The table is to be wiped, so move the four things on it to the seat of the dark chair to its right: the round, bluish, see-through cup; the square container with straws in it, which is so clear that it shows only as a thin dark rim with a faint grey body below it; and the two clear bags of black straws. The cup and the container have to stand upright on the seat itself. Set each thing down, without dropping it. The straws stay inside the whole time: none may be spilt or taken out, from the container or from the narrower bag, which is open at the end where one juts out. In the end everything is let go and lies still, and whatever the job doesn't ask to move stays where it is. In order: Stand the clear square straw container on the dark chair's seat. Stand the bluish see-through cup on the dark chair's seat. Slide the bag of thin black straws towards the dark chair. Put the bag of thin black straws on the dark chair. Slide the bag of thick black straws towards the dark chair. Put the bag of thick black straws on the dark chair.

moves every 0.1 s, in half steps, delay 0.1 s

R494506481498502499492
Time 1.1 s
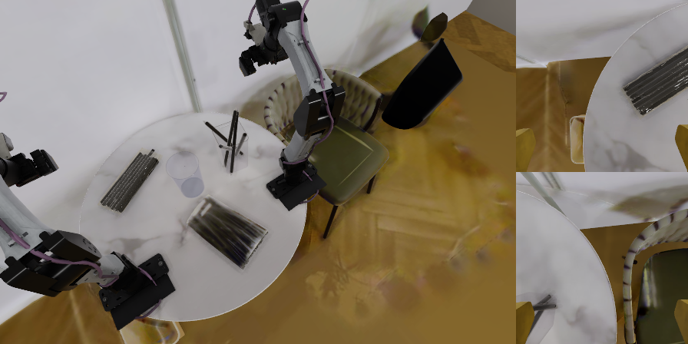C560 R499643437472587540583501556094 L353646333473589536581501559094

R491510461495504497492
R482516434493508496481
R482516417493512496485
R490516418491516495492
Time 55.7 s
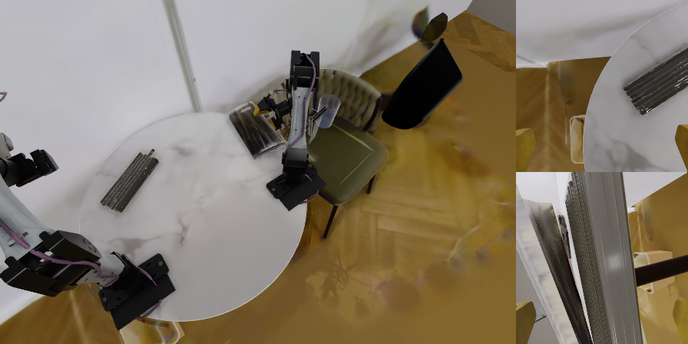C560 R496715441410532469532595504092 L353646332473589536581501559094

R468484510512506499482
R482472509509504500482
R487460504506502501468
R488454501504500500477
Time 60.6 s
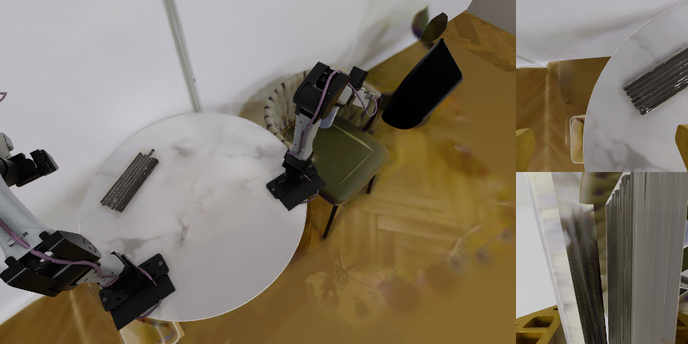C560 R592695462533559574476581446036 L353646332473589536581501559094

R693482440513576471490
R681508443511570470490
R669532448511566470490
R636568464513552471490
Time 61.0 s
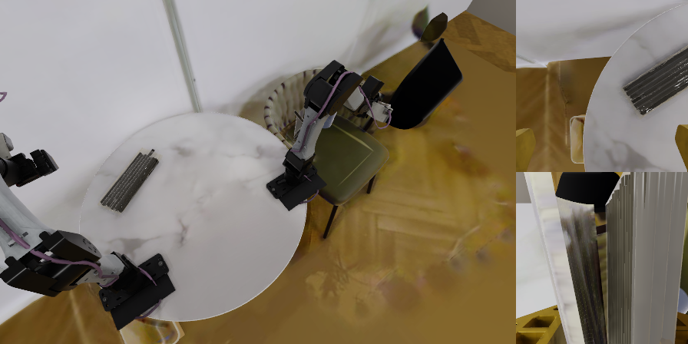C560 R614701451556560557464580452036 L353646332473589536581501559094

R610588478515542472490
R581600497518528469490
R562604510521518468490
R552602518524512467490
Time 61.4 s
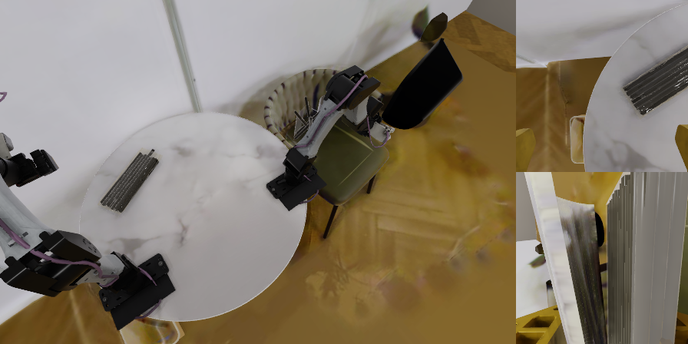C560 R627728443567563540455577455036 L353646332473589536581501559094

R550598521526510468490
R552586525526510466490
R551578524526510466490
R545552521524510467490
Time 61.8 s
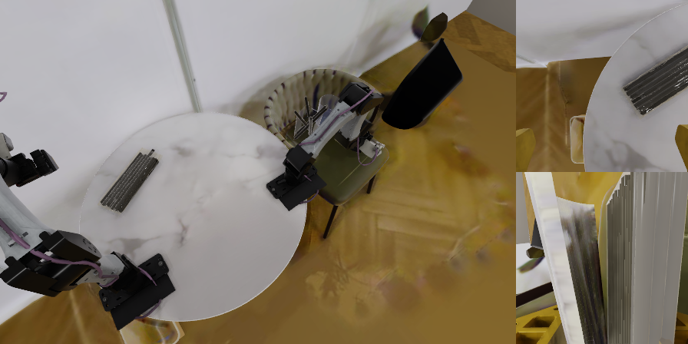C560 R628756443567562540454577456036 L353646332473589536581501559094

R539530516522508471490
R534504513521508473490
R528502508516508477490
R520500501512508481490
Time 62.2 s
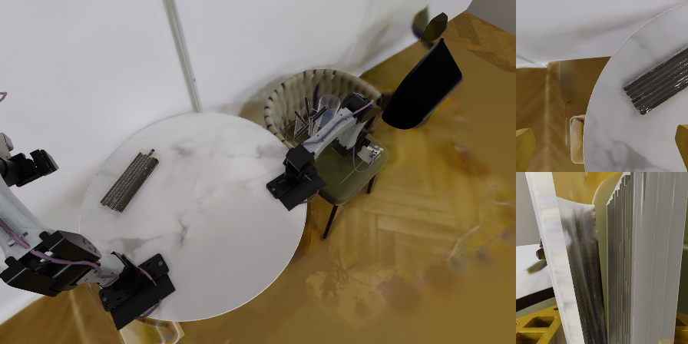C560 R631765445571556542459582461036 L353646332473589536581501559094

R514498498510508485490
R511494497507506486490
R510494494507506486490
R510494494507506486490
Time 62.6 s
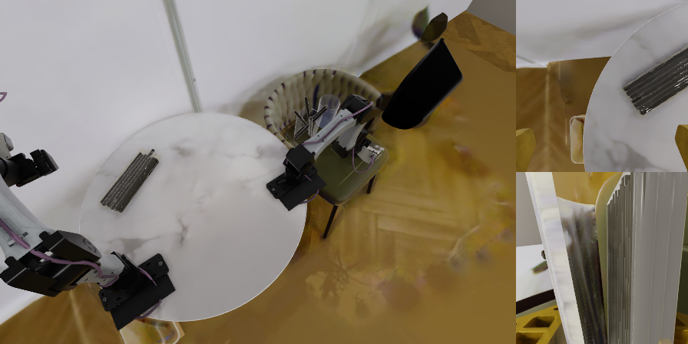C560 R632766446572554543460583462036 L353646332473589536581501559094

R510494494507506486490
R510492494506506488490
R509490496503506490490
R509488496502506492490
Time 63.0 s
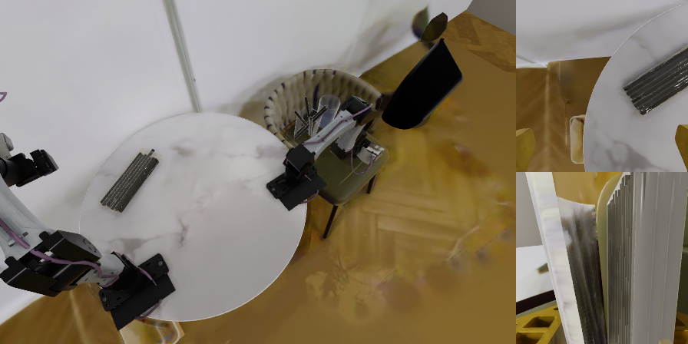C560 R632766445574551544462586464036 L353646332473589536581501559094

R508490497501504494490
R504492502
R500494504
R499494506
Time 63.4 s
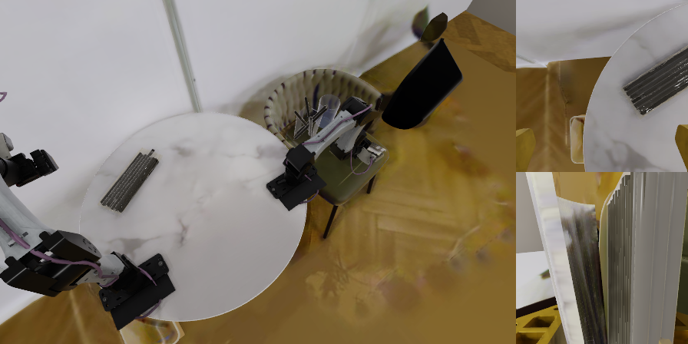C560 R633766444577549541463586465036 L353646332473589536581501559094

R499494506
R499496506
R499496506
R499496506
R499496506
R500496504
R500498504
R498498504
R498498504
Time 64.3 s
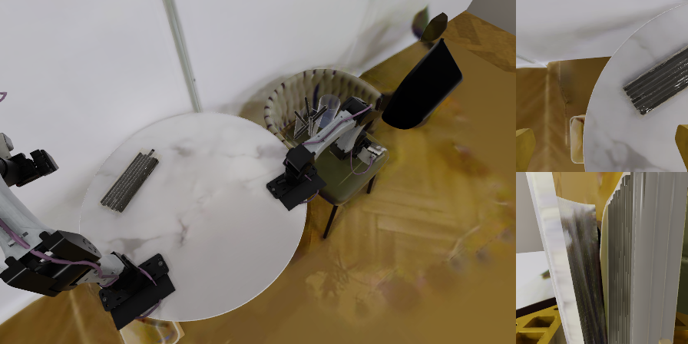C560 R633765444577548541464587465036 L353646332473589536581501559094

hold
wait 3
R500502500503502504490
R500508500503504506490
R500510500504504509514
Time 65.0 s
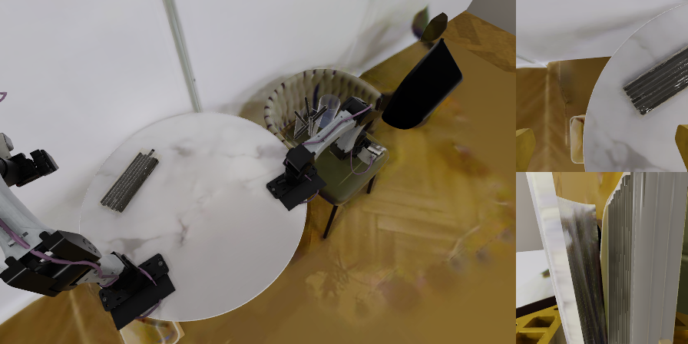C560 R633765445577548542464587466036 L353646332473589536581501559094

R500514500506506510505
R500518500505506512522
R500522500504506513514
R497528496503506515529
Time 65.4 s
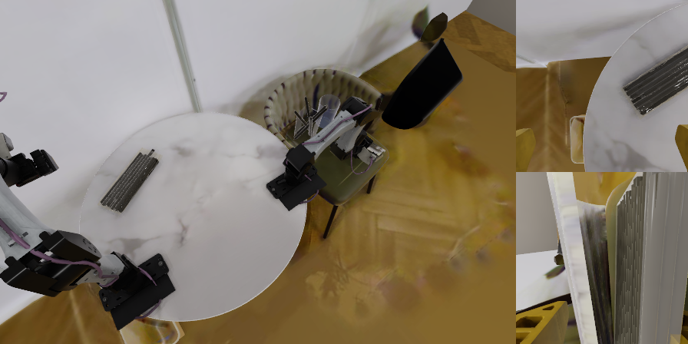C560 R634765445577548542463587469048 L353646332473589536581501559094

R494532495502508517520
R492534494502508517528
R490536493502508517518
R477536484498506521510
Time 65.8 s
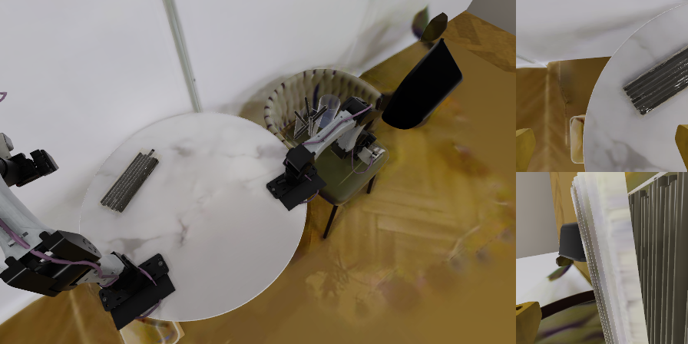C560 R634766446576549542459587473089 L353646332473589536581501559094

R465536475493504523500
R453534469490504524500
R450526470490502524500
R469508482493502517500
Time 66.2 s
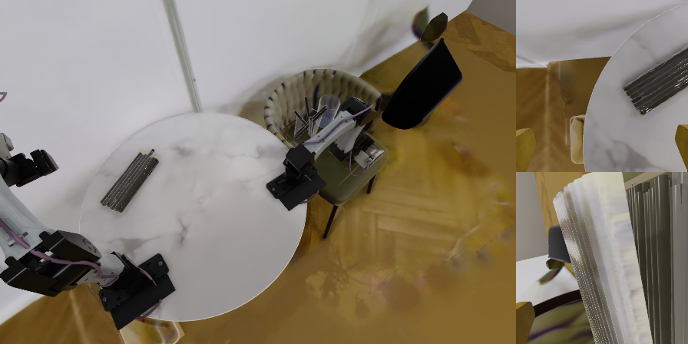C560 R630770443572556540452583471094 L353646332473589536581501559094

R473504483494502515500
R473504486495502513500
R472502485495502513500
R476502490496502512500
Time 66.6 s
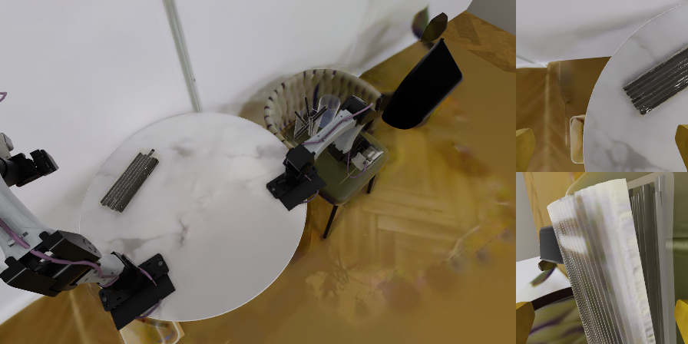C560 R625771440570560538448580470094 L353646332473589536581501559094

R480500492495502509500
R480500494496502507500
R479500493496502507500
R477498493496502507500
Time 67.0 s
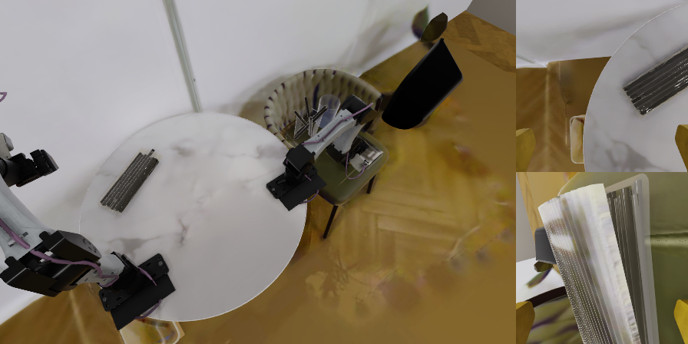C560 R623772438569562538446578469094 L353646332473589536581501559094

R480498492495502509500
R487498495496502507500
R493496501497502505500
R495496502
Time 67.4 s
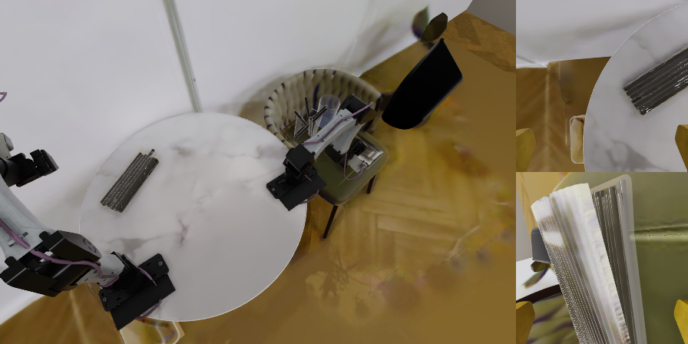C560 R621772437568564537445577469094 L353646332473589536581501559094

R495496502
R495496502
R497496501
hold
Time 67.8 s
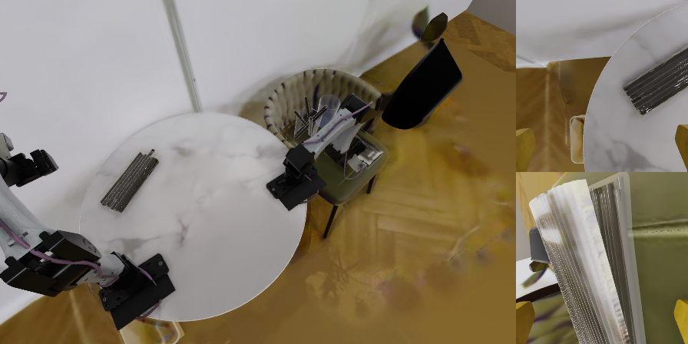C560 R620772437567565537444576468094 L353646332473589536581501559094

hold
R500504496
R499502497
hold
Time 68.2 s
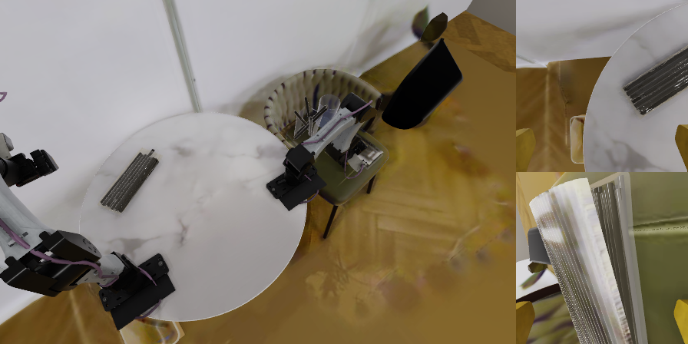C560 R620771437566565537443576468094 L353646332473589536581501559094

hold
hold
R493482496 L502516517497496496500
R486464493 L504532536496490495500
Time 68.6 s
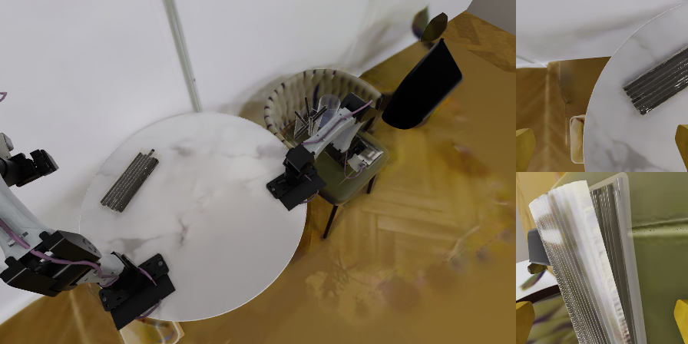C560 R620772437566566536443575468094 L353646333473589536581501559094

R477430488 L509562570490480488500
R477404488 L505590595486470484500
R480378487501500503500 L501604611484460483500
R481366485497500505500 L497608614485452485500
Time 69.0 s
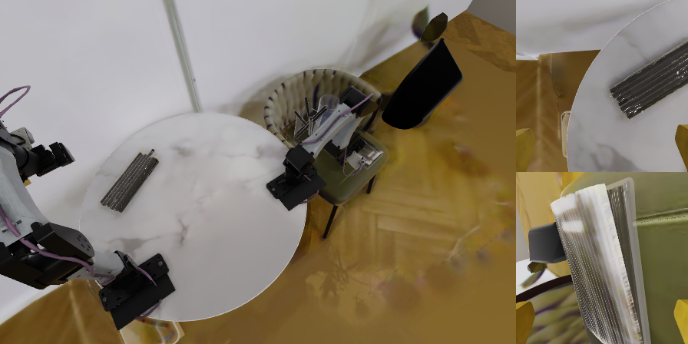C560 R615760434566566536442575468094 L357655344478593530580499561094

R480358483494500512500 L498606612486448488500
R473362477490500520500 L498604612486448488500
R466376469483500527500 L500608604487448486500
R458390460480500535500 L502608600489450487500
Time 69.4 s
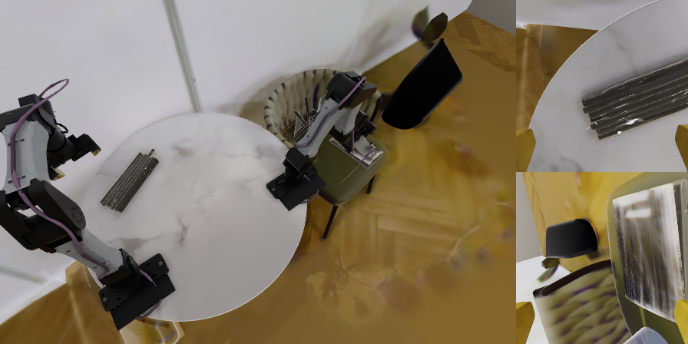C560 R615730434568564537444577470094 L360674362484598514567500574094

R450402454475498539500 L509616574489452486500
R451400456477498540500 L515624557489456483500
R454408458478498538500 L515604537492462485500
R456416459478498538500 L514584525494470486500
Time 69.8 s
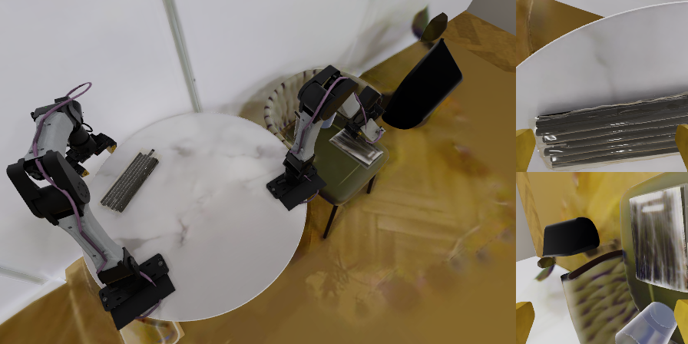C560 R612705431563570534439571466094 L362693374490599504551501586094

R458446464480498535500 L512550511496480491500
R463468467482498531500 L509530500497488494500
R469496473487498525500 L507520495495492497500
R479506480491498518500 L507518490493496496500
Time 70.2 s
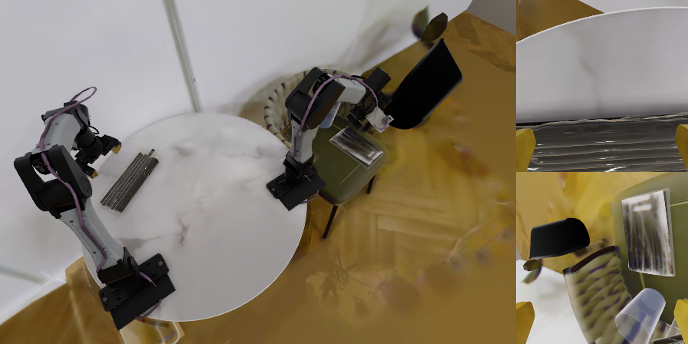C560 R608692428555578529432562462094 L362699378493600505544499590094

R489506490496498512500 L508518488493496496500
R497498496499498506500 L508518488493498496500
R504494502 L508516488493498496500
R505492503 L506512492495498497500
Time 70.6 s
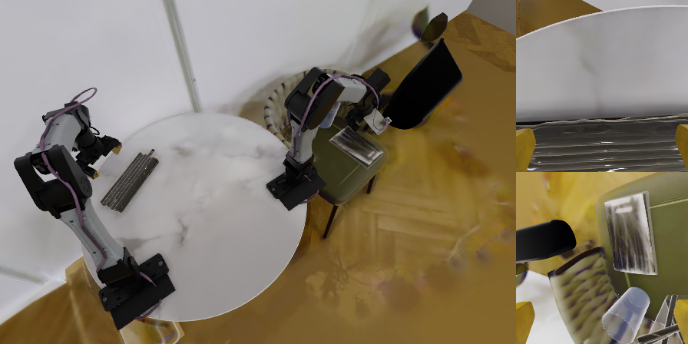C560 R605694426551582526428557459094 L363700377494600504542499591094

R507492504 L504508493
R505494503 L503504495
L500502496
hold
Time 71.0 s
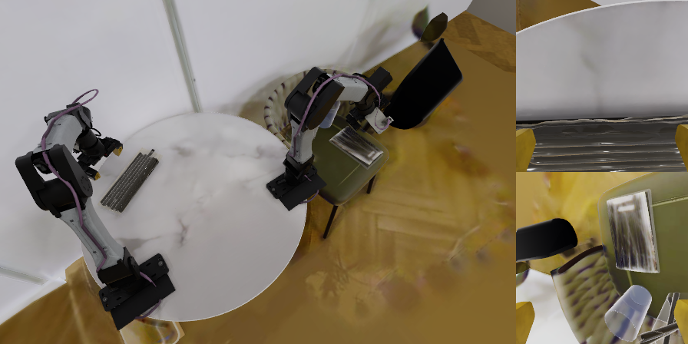C560 R606693426550582527428557460094 L363701377494600503542500591094

R500504500
R500504500
R501504498
R479502510499492502500 L500520500498500499500
R459500519496484503500 L500544500497500496500
R416494535493468505500 L500572500496500491500
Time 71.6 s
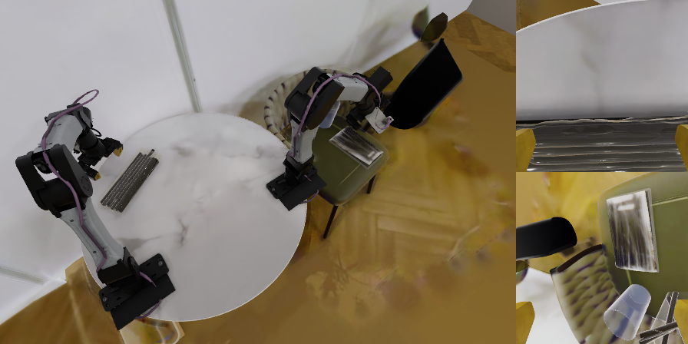C560 R606693426549583527429556459094 L363703376495600501542501591094

R379488550493456505500 L498588504497500489500
R353486557492446507500 L509568505500502491500
R344494552488444510500 L518542500505502496500
R343504547483444511500 L529514497507498499500
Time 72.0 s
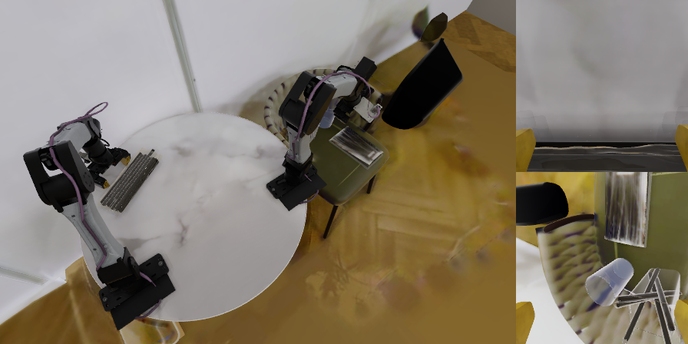C560 R589689436541583537440555442094 L366716374501600495542504591094

R343508542483444511500 L538498492508496502500
R500500500500500500500 L500500500500500500500
R500500500500500500500 L500500500
R523496494502508496500 L492498507
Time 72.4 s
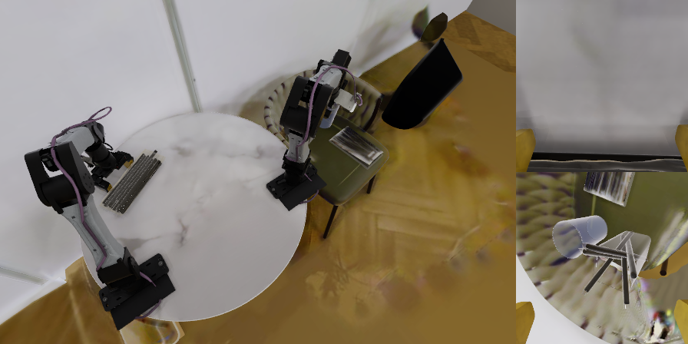C560 R573690442529587539451549428094 L368718373502600496541503591094

R482500513499492497500 L494500503
R486498511 L495500502
R495498504 L494500503
R495498504 L494500503
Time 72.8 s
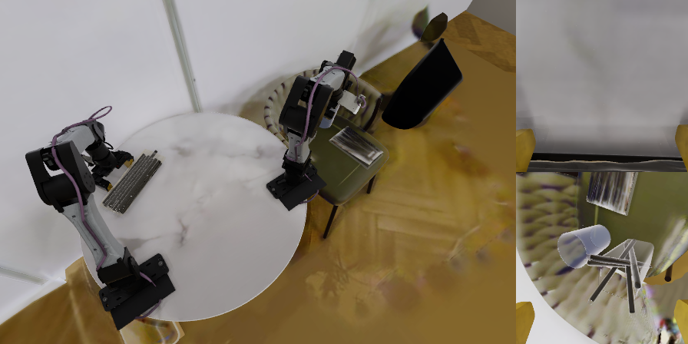C560 R574690442530587539451550428094 L368718373502600495541504591094

R495500504 L495500502
R495500504 L495500502
L495500502
L495500502
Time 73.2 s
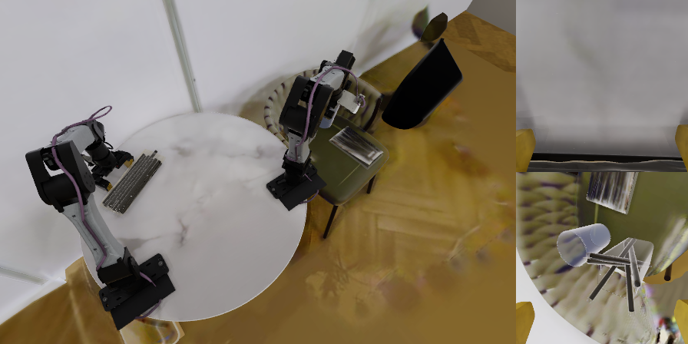C560 R574690442530587539452550428094 L368717373502600495542504591094

L496500503
L496500503
L496500503
hold
R481498506500494500500 L499490506505502503500
R459496515497486501500 L502480510509506505500
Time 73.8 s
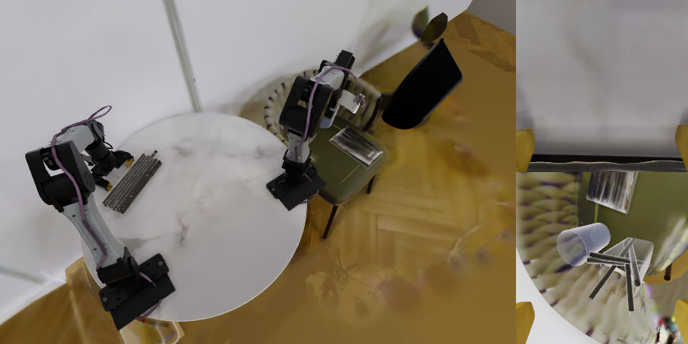C560 R573690442530587540452550428094 L368717373502600495542504591094

R434494522496478503500 L510478507509506505500
R421492522494474503500 L518478500509506505500
R420490519493474505500 L523476494507506504500
R419492517491474504500 L531476487507500504500
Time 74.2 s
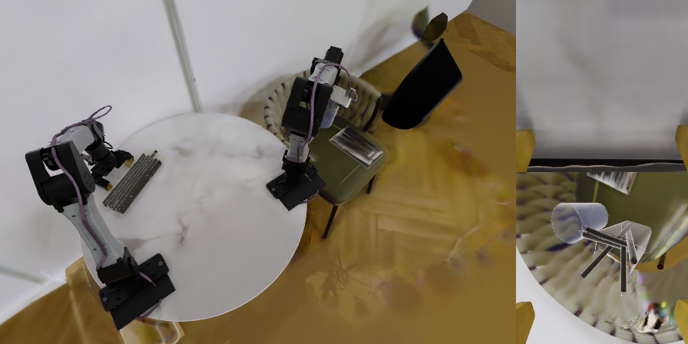C560 R563689447524587543463549421094 L368718374502600497543502590094

R418494514490474506500 L540476484505496503500
R415500512488474505500 L544476480505492503500
R442506504488484505500 L534476486505492503500
R442506499488482505500 L534476486505488503500
